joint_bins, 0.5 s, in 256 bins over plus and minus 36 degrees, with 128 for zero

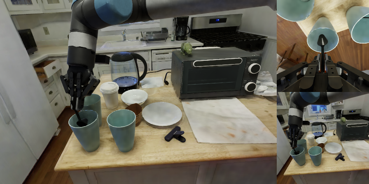R joints -169 -42 46 -84 -63 69, 701 391 190, -24 41 -88, -86 -50 0, 9. Camera 302 466 409, 70 -53 -48, -63 -77 -6

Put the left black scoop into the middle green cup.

128 129 139 116 128 128 1
